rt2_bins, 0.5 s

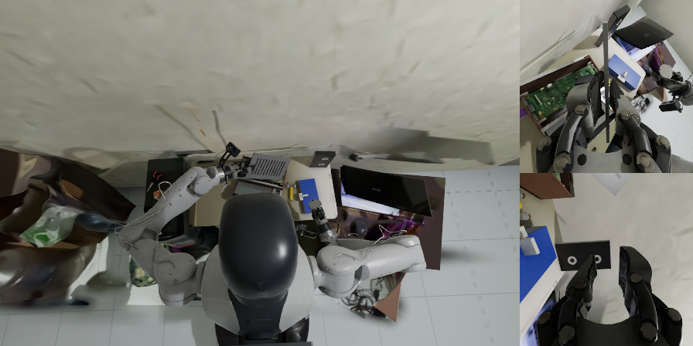R 282 -269 128, 94 33 0, 0 0 100, 27. L 430 13 272, 35 -84 -42, -72 -53 46, 4. Camera 70 -22 1280, 31 0 -95, -5 -100 -2

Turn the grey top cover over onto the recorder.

0 128 128 128 128 128 128 200 126 110 96 82 185 132 255
